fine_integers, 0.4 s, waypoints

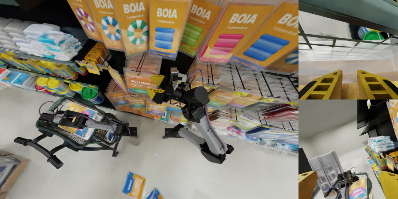R 137 5 1400, 21 93 31, 93 -9 -36, 87. L 136 843 888, 45 60 -65, 89 -35 29, 21. Camera -90 7 1731, 43 2 -90, 3 -100 -1
13686,479,139987,-11986,-6298,-12015,8680,13625,84256,88805,-21106,-16420,-11785,2080

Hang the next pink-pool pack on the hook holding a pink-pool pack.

13689,451,140004,-11986,-6298,-12014,8775,12853,81211,86812,-21825,-17332,-10952,1988
